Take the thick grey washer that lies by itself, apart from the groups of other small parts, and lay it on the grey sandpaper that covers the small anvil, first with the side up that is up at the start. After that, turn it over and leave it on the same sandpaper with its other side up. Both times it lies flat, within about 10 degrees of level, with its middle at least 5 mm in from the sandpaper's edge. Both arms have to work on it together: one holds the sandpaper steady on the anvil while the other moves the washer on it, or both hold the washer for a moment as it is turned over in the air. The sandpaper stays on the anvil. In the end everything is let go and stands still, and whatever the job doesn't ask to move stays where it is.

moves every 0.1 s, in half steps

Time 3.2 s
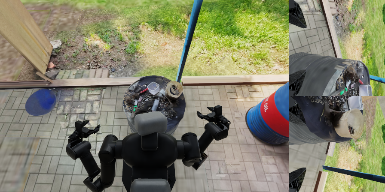C561 R613804386470558575593501537093e576796285 L391806358531558575593497464092e426785248

R493498505500498498500e506498497
R472494517497492492500e525494487
R439494527494482485500e547484474
R400508526490474481500e564476464
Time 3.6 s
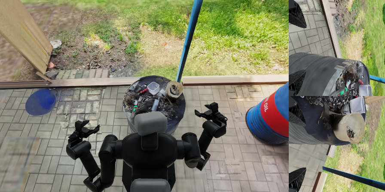C561 R605803390469562572590496543093e582794282 L391806358531558575593497464092e426785248

R366536508482468482500e573468457
R346564476476464483500e575460457
R344586440470462485500e570456460
R361594414468466488500e560458465
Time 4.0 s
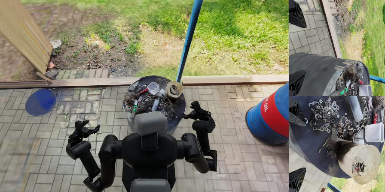C561 R577815384463577552578495563093e596787275 L391806358531558575593497464092e426785248

R395582410473474491500e547464474
R436552433481482494500e528476483
R474522467492492497500e511490493
R493506493
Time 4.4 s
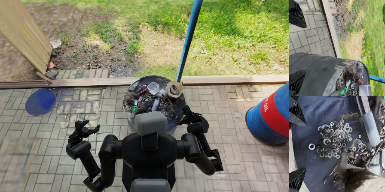C561 R566824374461583540571500570093e602783272 L391806358531558575593497464092e426785248

hold
hold
hold
R498502500500500500460 L500500500500500500460
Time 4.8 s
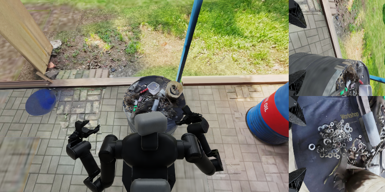C561 R566825374461583540571500570090e602783272 L391806358531558575593497464090e426785248

R496504502500500500460 L500500500500500500460
R496506504500500500460 L500500500500500500460
R496506504500500500460 L500500500500500500460e486482482
R496504504500500500468 L500500500500500500470e481478478
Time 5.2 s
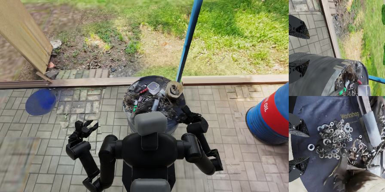C561 R565826374461583539571500570041e601783273 L392806358531558576593497464040e425784247

R496504504500500500479 L498504496498500502480
R497504506500500500490 L500502498500500500491
R497506506
R497506506 Le484482486
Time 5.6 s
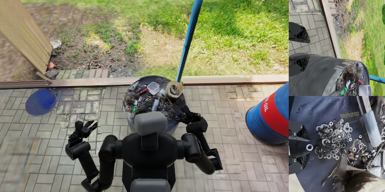C561 R564827375461583539571500571025e601783273 L392806358531558576593497464026e424782245

R498504504 Le482478482
R498502504 L498504496
R499504506
R498504504
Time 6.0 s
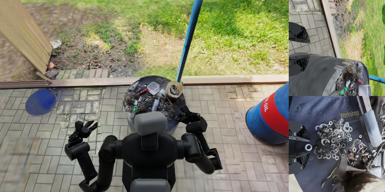C561 R564827375461583539571500571025e601784274 L392806358531558576593497464026e422779243

R498504504 Le484484488
R500504502 Le482480486
R500504502e487508495 L500502496
R502506502e487508495
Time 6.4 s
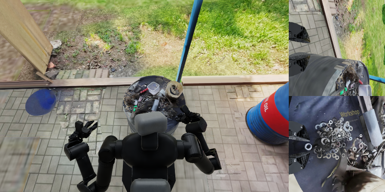C561 R564828376461583540571500571025e600784274 L392806358531558575593497464026e420777241

R498506500
R500508498 Le487486491
R500500500
L500500500
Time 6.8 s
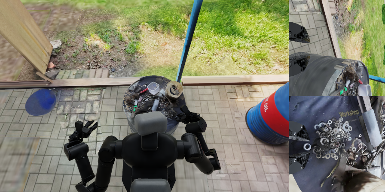C561 R564828376461583540571500571025e599785274 L392806358531558575593497464026e419775240

R500498500
hold
hold
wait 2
R500500500502498500495
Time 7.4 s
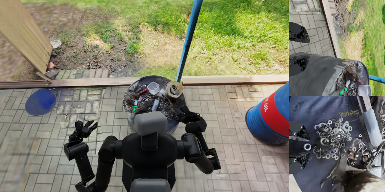C561 R564828376461583540571500571025e599785274 L392806358531558575593497464026e419775240

R500500500502498500495
R502502500500500500491
R500500500500502500491
R500500500500502500491
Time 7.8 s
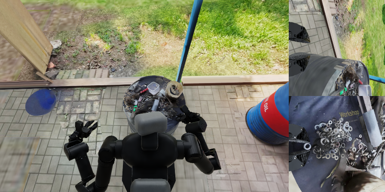C561 R564828376461583540571499571016e599785274 L392806358531558575593497464026e419775240

R500500500500500500492
R500500502500500500493
R500500502500500500495
R500500500500500500495
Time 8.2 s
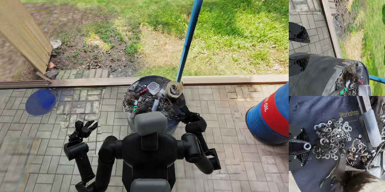C561 R563828376461583540571499571016e600785276 L392806358531558575593497464026e419775240

R479466523500500500506
R455430546
R439402566506496499500
R456424556
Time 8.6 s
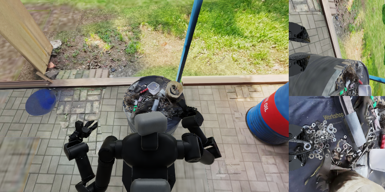C561 R556816384461583539571500570016e602784292 L392806358531558575593497464026e419775240

R463440543
R480470520e453526544
R478488505e463520525
R486500502
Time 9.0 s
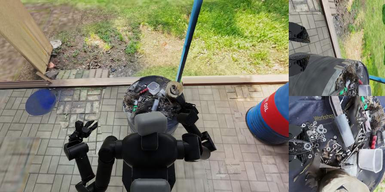C561 R552810387461583540570499571016e598786301 L392806358531558575593497464026e419775240

hold
hold
hold
R487506510498496500500e495500513
R449516528496480500500e487498542
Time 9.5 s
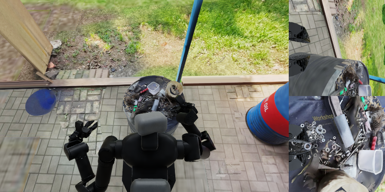C561 R550811389459583538568500574016e597786304 L392806358531558575593497464026e419775240

R401522550496460500500e477494575
R370518562498450500500e469484598
R364508558502448500500e468474602
R381500546504456500500e472472588
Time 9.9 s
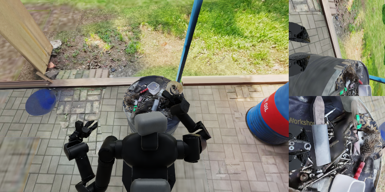C561 R524815399449583521539501592016e591783320 L392806358531558575593497464026e419775240

R425496531502474502500e481478559
R469496514500490500500e491488525
R496498504
hold
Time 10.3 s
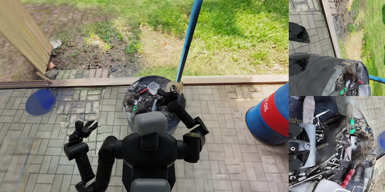C561 R518814402447583517531500595016e589781327 L392806358531558575593497464026e419775240

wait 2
R498504500
R498508500
R496510500
R498512500
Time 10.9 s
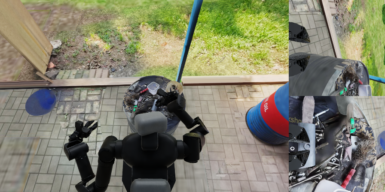C561 R517815402447583517531500595016e589781326 L392806358531558575593497464026e419775240

R498510500
R498510498
R498508498
R498506498
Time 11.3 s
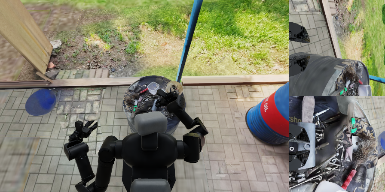C561 R517817402447583517531500595016e588782326 L392806358531558575593497464026e419775240

R500506500
R500506500
R500506498
R500508498
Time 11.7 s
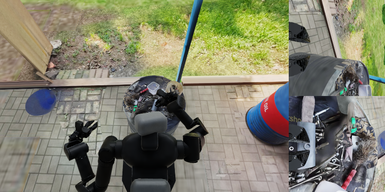C561 R517817402447583518531500595016e588782326 L392806358531558575593497464026e419775240

R500508498
R500500500
hold
hold
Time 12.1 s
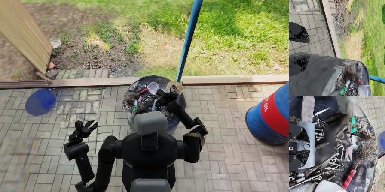C561 R517817403447583517531500595016e588782326 L392806358531558575593497464026e419775240

hold
R500502500500500500514
R500502500502500500509
R500500500502500500506
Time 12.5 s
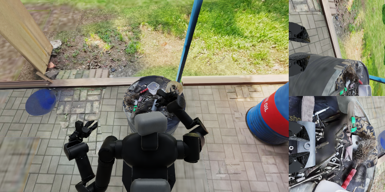C561 R517817403447583518532499595024e588782326 L392806358531558575593497464026e419775240

R498500498
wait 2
R500488498
R500474498
R500478502
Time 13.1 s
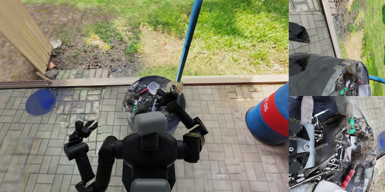C561 R517815402447583518532500595024e588781326 L392806358531558575593497464026e419775240

R500490504
hold
hold
L509500507504502496500e502506504
L533500526509508489500e504516518
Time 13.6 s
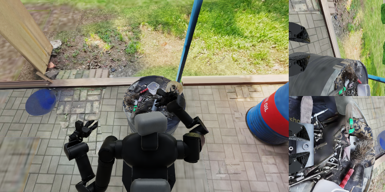C561 R517814402447583518531499595024e588781327 L393805360533556576593496463026e419777242

L568502550514516480500e504532536
L603496574519524472500e502544554
L636484591524534465500e503552574
L661468600530542462500e503556590
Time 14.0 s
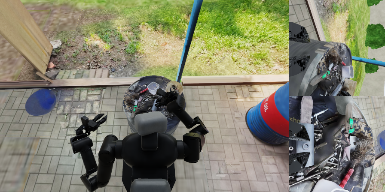C561 R517814403447583518531499595024e588781327 L415803375557535574582485444026e420785253

L681450599532548462500e504554604
L696434590534554462500e506550616
L700418575534558466500e509540626
L700412555535560470500e509530630
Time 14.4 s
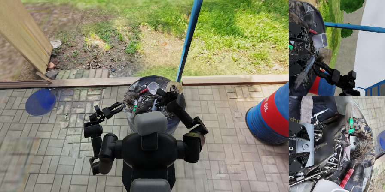C561 R517814403447583518531499595024e588781327 L454788391586501551550486415026e421794276

L691408532533560474500e509518628
L677416511530558480500e511506624
L657426496529556487500e510496618
L633440484525550491500e508488606
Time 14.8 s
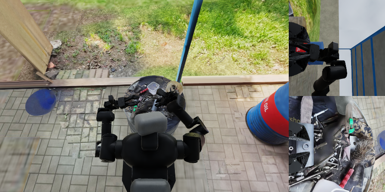C561 R517814403447583518531499595024e588781327 L487771393598482511512502401026e423795299

L608454479520542496500e506484588
L586468476516536500500e506484572
L560480479512526501500e504486554
L535490488506516501500e502490530
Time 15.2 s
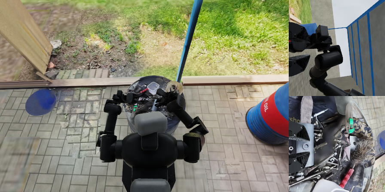C561 R517814403447583518531499595024e588781327 L503765389597481488490512401026e424792312

L513500494502506502500e501496512
hold
hold
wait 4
R502506500
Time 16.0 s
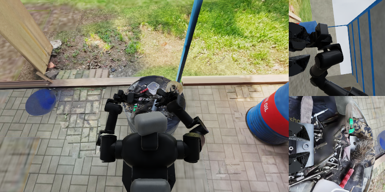C561 R517814403447583518531499595024e588781327 L504765388597482486488513402026e424792314

R504512500
R504516498
R504518498
R502514498
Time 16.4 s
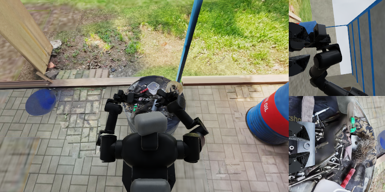C561 R517816403448583519531499595024e589782326 L504765388597482486488513402026e424792314

R502512498
R500508496498500500495
R500506496498500500495
R500504498498500500491
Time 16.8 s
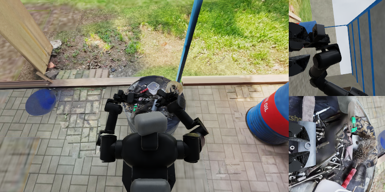C561 R518817403448583519532499595020e589782325 L504765388597482486488513402026e424792314

R500504498498500500491
R498504498498498500491
R498502498498498502493
R500502498498500500495
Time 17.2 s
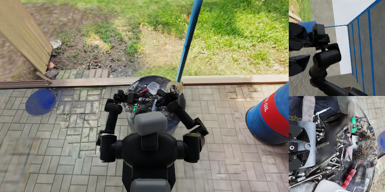C561 R518817403447583518531499595015e589782325 L504765388597482486488513402026e424792314

R500504498498500500495
R495490493494506515506
R491474489487510530500
R490466487486514536500
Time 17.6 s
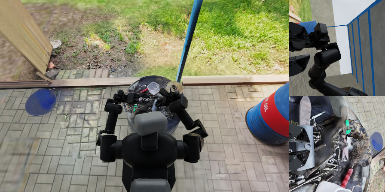C561 R517813401438577516535509593015e587784322 L504765388597482486488513402026e424792314

R491466489486514534500
R490468487484514534500
R491466489486514536500
R491466489486514536500
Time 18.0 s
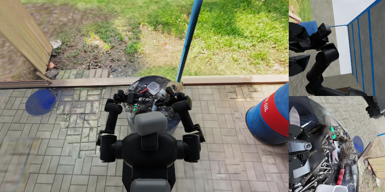C561 R515806399422561516539527588015e582789317 L504765388597482486488513402026e424792314

R493466489484512536500
R491466489486512536500
R493468491486514536500
R490466487484514536500
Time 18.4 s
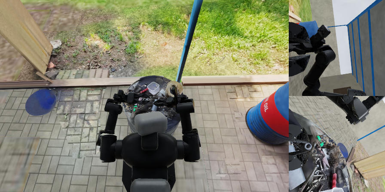C561 R513799397411542518538545581015e575793312 L504765388597482486488513402026e424792314

R493466489484514536500e475514475
R493464489486514536500e475512473
R497468490486514534500
R493466489486512536500
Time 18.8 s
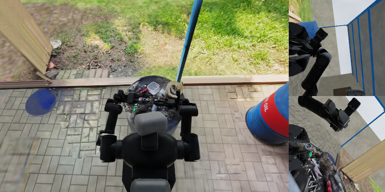C561 R511791395405521524532562572015e568796307 L504765388597482486488513402026e424792314

R493466489484512536500
R495466491484514536500
R493464491486514536500
R499468490486514534500
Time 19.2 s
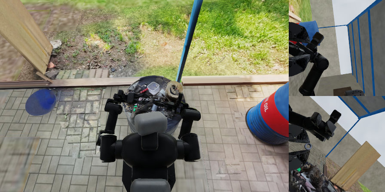C561 R509783393405499531520575563015e562797301 L504765388597482486488513402026e424792314

R499470490484514534500
R499474490484514534500
R499476490484514534500
R499478488482514534500
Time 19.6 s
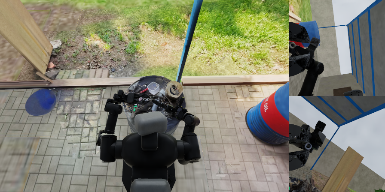C561 R508775392412479542506584554015e563798290 L504765388597482486488513402026e424792314

R496478486482512534500
R492478487484510534500
R490476487484512534500e502494435
R490476485482512534500e502490431
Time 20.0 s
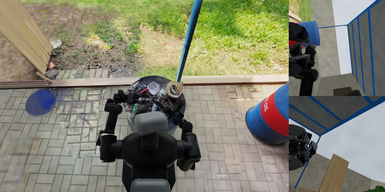C561 R508768391424463553489589545015e562797279 L504765388597482486488513402026e424792314

R488478481484510534500
R490488487490504519500
R493498493495500507500e505496487
hold
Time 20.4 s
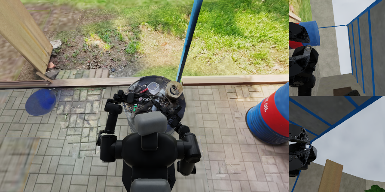C561 R507766389430458557480589541015e562796272 L504765388597482486488513402026e424792314

hold
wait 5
L504500500
L506502499
L508502499
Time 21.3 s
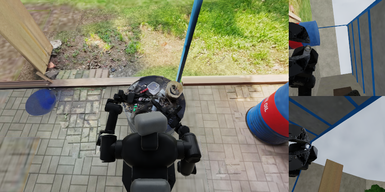C561 R507766389430458558480589540015e562796271 L504765388597482486488513402026e424792314

L510504501e486494504
L510504501e483492506
L504506500
L504504500
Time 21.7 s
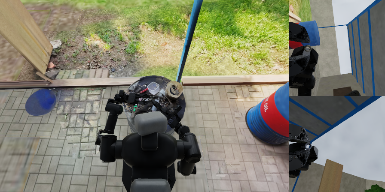C561 R507766389430458558480589540015e562796271 L506765388597481486488513402026e422791314

L506504501
L508504501
L506502501
L504502502e489494505
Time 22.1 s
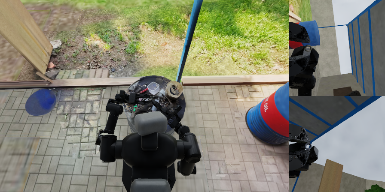C561 R507766389430458558480589540015e562796271 L507765388597481486488513402026e423791314

Le489494505
L500504502
hold
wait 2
L500502500500500500495
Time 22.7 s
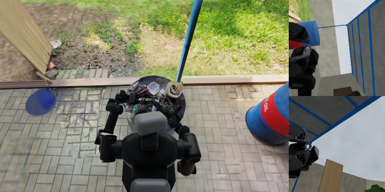C561 R507766389430458558480589540015e562796271 L507766388597481486488513402025e421791315

L500502500500500500495
L500500500500500500491
L500500500500500500491
L500500500500500500491
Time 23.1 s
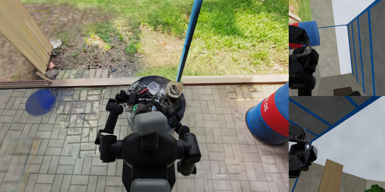C561 R507766389430458558480589540015e562796271 L507766388597481486488513402017e421791315

L500500500500500500492
L498500500500500500492
L498500500500500500495
L500500500500500500495
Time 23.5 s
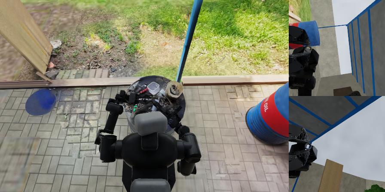C561 R507766389430458558480589540015e562796271 L507766388597481486488513402016e421791315

L500500500500500500506
hold
hold
hold
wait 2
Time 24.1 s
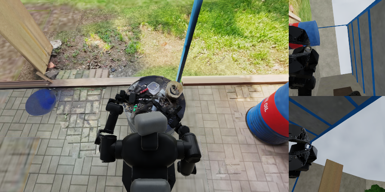C561 R507766389430458558480589540015e562796271 L507766388597481486488513402016e421791315

R500500500500500500514
R500500500500500500513
R500500500500500500510
hold
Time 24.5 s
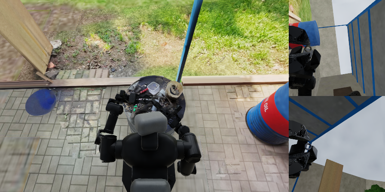C561 R507766389430458558480589540027e562796271 L507766388597481486488513402016e421791315

hold
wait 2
R510504499
R518506498
R540470479e558488479
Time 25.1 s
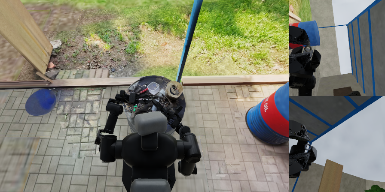C561 R510765388430458558479589540027e565795270 L507766388597481486488513402016e421791315

R553434457e580478460
R556418443
R556418445
R535452470e551474472
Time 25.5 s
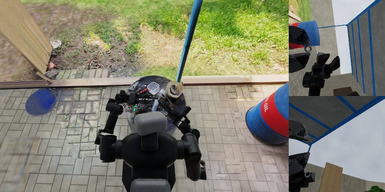C561 R521749378430458558479589540027e577791262 L507766388597481486488513402016e421791315

R511490491e535486488
R498504496
hold
hold
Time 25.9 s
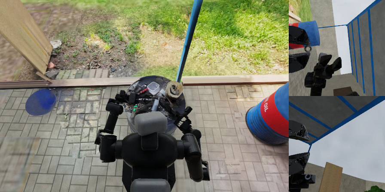C561 R521749377430458558480589540027e581789261 L507766388597481486488513402016e421791315

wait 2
L510508499498502504500e501498506
L539530491496510519500e507494521
L575560483494518537500e513486543
L594584475496524551500e519476562
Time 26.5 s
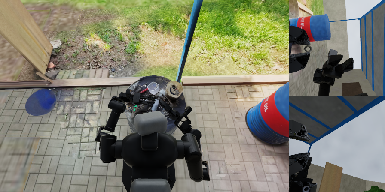C561 R521749377430458558480589540027e581789261 L517775387598500479479507403016e423788321

L593604473498524565500e525468574
L574620481501520576500e528458581
L546620497508514582500e528448585
L513612521514504583500e528442581
